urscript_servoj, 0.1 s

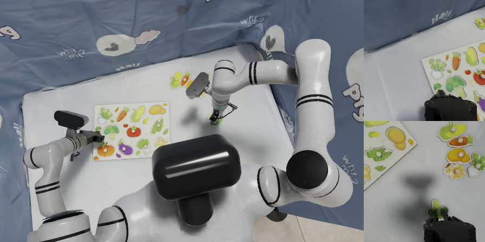R joints 64 81 -157 -88 -98 -70 206, 270 -187 28, -8 -7 -99, 64 -77 0, 21. L joints 0 -107 84 99 139 80 -151, 322 287 14, 36 -20 -91, -50 -87 0, 0. Camera 39 17 950, 26 -7 -96, -24 -97 0
servoj([1.1186, 1.4075, -2.7356, -1.5383, -1.7168, -1.2156, 3.5902]) # right
rq_move(170) # right
servoj([-0.0013, -1.8590, 1.4678, 1.7358, 2.4205, 1.3920, -2.6340]) # left
rq_move(254) # left

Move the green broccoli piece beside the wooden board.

servoj([1.1091, 1.4247, -2.7435, -1.5184, -1.7272, -1.2024, 3.5837]) # right
rq_move(167) # right
servoj([-0.0030, -1.8588, 1.4698, 1.7299, 2.4209, 1.3958, -2.6350]) # left
rq_move(244) # left
